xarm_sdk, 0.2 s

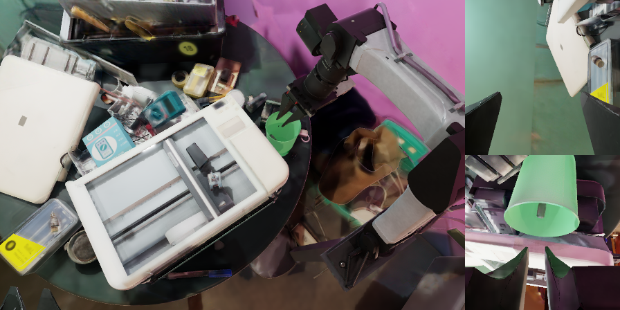R 340 -258 158, 6 25 -97, -100 -3 -7, 17. L 284 330 191, 80 -59 -12, -12 4 -99, 86. Camera 150 7 764, 28 -18 -94, -53 -85 1
right.set_servo_cartesian([340.0, -257.9, 158.4, -176.1, 14.4, -87.2])
right.set_gripper_position(166)
left.set_servo_cartesian([284.1, 329.9, 190.7, -96.9, -2.5, -126.1])
left.set_gripper_position(843)

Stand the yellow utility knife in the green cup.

right.set_servo_cartesian([357.7, -256.9, 174.2, -164.4, 16.1, -64.4])
right.set_gripper_position(158)
left.set_servo_cartesian([284.1, 329.9, 190.7, -96.9, -2.6, -126.1])
left.set_gripper_position(849)
